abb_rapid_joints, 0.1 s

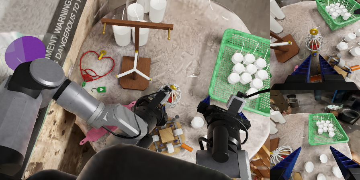R joints 3 -20 17 -130 13 65 -55, 415 -241 174, 82 -11 -56, -13 -99 0, 103. L joints -71 32 -99 -111 7 69 -9, 369 -31 105, 64 -30 -71, -43 -90 0, 30. Camera 138 7 914, 30 9 -95, 27 -96 0
T_ROB_R: MoveAbsJ [3.0,-19.9,16.7,-129.7,12.7,65.2,-55.4], vmax, fine, tool0;
T_ROB_R: g_MoveTo 103.4;
T_ROB_L: MoveAbsJ [-70.6,31.9,-98.8,-110.7,6.7,69.3,-9.4], vmax, fine, tool0;
T_ROB_L: g_MoveTo 29.5;

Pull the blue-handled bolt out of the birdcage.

T_ROB_L: MoveAbsJ [-69.0,29.7,-99.7,-104.8,5.2,65.7,-9.8], vmax, fine, tool0;
T_ROB_L: g_MoveTo 24.3;
